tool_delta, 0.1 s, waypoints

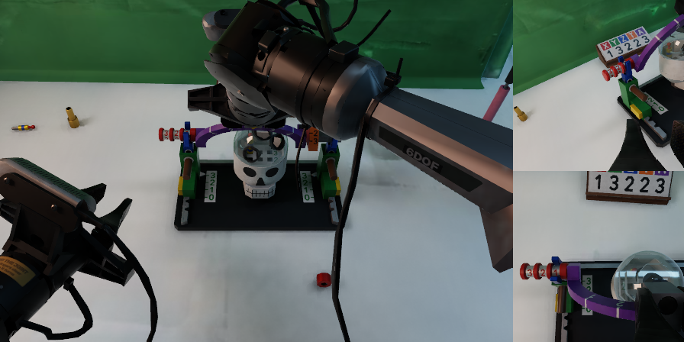R 6 359 420, 0 79 61, 100 -1 1, 22. L -152 385 294, 32 31 90, 88 25 -40, 25. Camera 537, 2 75 67, 100 -3 0

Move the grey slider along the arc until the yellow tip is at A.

R504498498502501501488 L500500500500500500501
